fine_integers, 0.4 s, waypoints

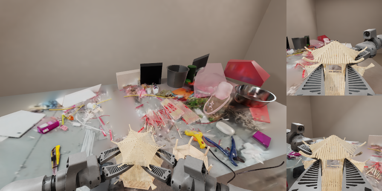R 147 9 141, 51 84 -16, 85 -52 1, 67. L 150 94 141, 48 -86 -16, -88 -48 -1, 67. Base. Camera -117 24 612, 84 1 -54, 2 -100 0
14669,929,14106,-17412,-9916,-14981,6710,14971,9384,14097,17125,-10173,14667,6739,0,0,0

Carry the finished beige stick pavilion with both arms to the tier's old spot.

11498,-4924,15383,-17392,-9924,-15053,6791,11947,15241,15372,17100,-10195,14705,6814,-7,-5,1
